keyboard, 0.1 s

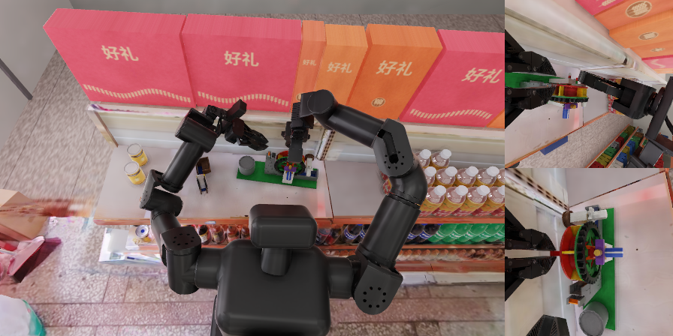R 167 926 682, 4 95 30, -99 0 15, 9. L 53 912 673, 82 58 -4, -5 0 -100, 19. Camera 1088, 1 85 53, 100 -1 0

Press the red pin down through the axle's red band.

R> x9
